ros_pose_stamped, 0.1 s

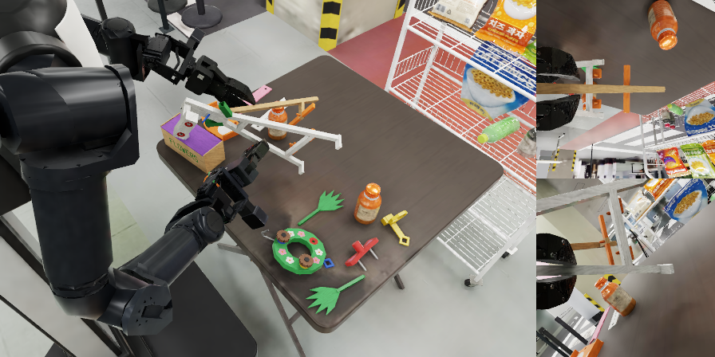R 427 -39 18, 87 46 -19, -45 57 -69, 14. L 440 27 102, 57 -62 -55, 30 -47 83, 25. Camera -38 -644 820, 39 49 -78, 78 -63 0
right_pose: {position: {x: 0.4268, y: -0.0390, z: 0.0176}, orientation: {x: -0.455, y: 0.621, z: -0.091, w: 0.632}}
right_gripper: {position: 0.0138}
left_pose: {position: {x: 0.4401, y: 0.0265, z: 0.1022}, orientation: {x: 0.834, y: 0.279, z: 0.194, w: 0.434}}
left_gripper: {position: 0.0248}

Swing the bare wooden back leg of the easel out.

right_pose: {position: {x: 0.4268, y: -0.0333, z: 0.0210}, orientation: {x: -0.481, y: 0.601, z: -0.098, w: 0.631}}
right_gripper: {position: 0.0000}
left_pose: {position: {x: 0.4333, y: 0.0354, z: 0.1105}, orientation: {x: 0.834, y: 0.278, z: 0.194, w: 0.436}}
left_gripper: {position: 0.0269}
